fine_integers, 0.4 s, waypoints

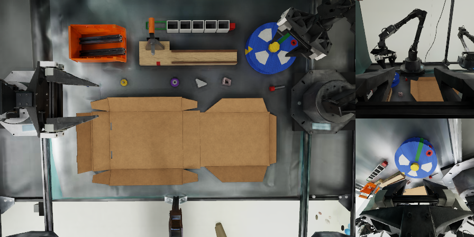R 157 -307 109, -21 34 -92, -60 -79 -15, 54. L -4 177 328, -2 -100 1, -100 2 0, 54. Camera -22 5 864, -3 -1 -100, 0 -100 1
15734,-30695,10931,-27081,8705,4418,5380,-367,17682,32834,11833,-12116,11989,5380

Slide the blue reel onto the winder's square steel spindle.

17096,-31498,10564,-27002,10838,4614,5380,-367,17670,32822,11836,-12120,11987,5380
